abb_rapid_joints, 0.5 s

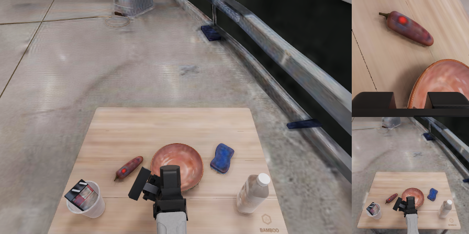R joints 2 117 79 -12 -21 -60, 511 41 32, 59 38 -71, 79 -45 41, 8. Camera 235 0 741, 66 -1 -75, -2 -100 -1
MoveAbsJ [1.6,117.4,79.3,-11.8,-21.4,-59.7], vmax, fine, tool0;
g_MoveTo 8.5;

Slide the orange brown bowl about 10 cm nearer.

MoveAbsJ [1.8,112.6,73.9,-11.0,-22.1,-58.0], vmax, fine, tool0;
g_MoveTo 0.0;
